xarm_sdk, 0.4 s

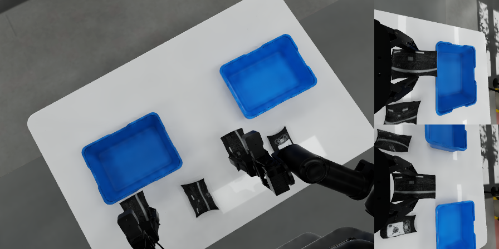R 333 -90 119, 44 3 -90, -3 -100 -4, 70. L 306 330 110, 43 2 -90, -1 -100 -2, 75. Camera 365 109 1167, 13 -7 -99, -48 -87 0
right.set_servo_cartesian([332.8, -89.7, 119.0, -177.3, -26.2, -2.7])
right.set_gripper_position(597)
left.set_servo_cartesian([305.8, 330.2, 109.8, -178.5, -25.7, -1.4])
left.set_gripper_position(643)

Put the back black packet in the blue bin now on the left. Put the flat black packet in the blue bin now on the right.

right.set_servo_cartesian([373.1, -125.0, 122.9, -178.0, -26.4, -2.9])
right.set_gripper_position(256)
left.set_servo_cartesian([348.6, 328.5, 121.4, -178.6, -26.6, -1.5])
left.set_gripper_position(295)
